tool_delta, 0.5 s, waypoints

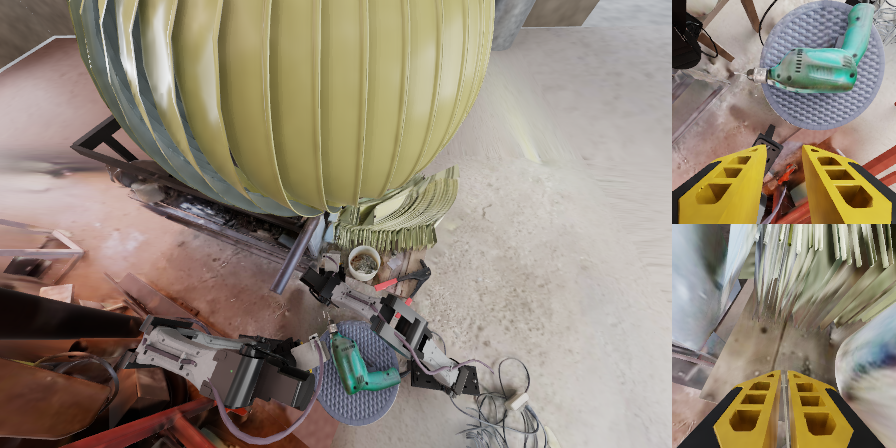R -45 870 292, 18 63 76, 98 -10 -15, 4. L -123 672 -31, 29 95 13, 42 -1 -91, 30. Camera 887, -5 87 49, 100 6 0

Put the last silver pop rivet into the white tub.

R583519421524487471496 L500500500500500500501
